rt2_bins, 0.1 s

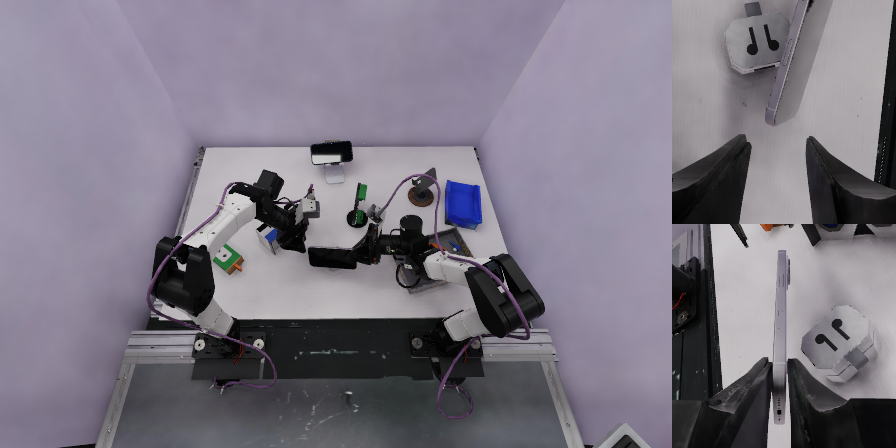R 230 -36 123, 16 97 -19, 84 -24 -49, 10. L 256 98 141, -10 -74 -67, -97 -8 24, 37. Camera -173 11 951, 52 -1 -85, -1 -100 0

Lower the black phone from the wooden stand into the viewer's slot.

0 126 129 123 128 128 131 255 127 128 127 128 128 124 143
